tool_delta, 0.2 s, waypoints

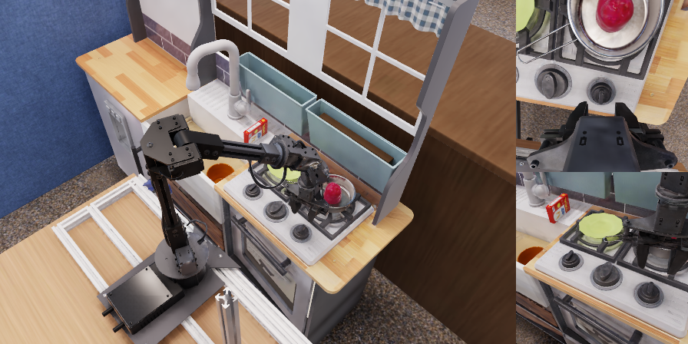R 96 744 536, 2 100 1, 82 -1 -58, 31. Camera 825, 0 76 65, 100 0 0

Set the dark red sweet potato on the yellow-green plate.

R535504481499510502510
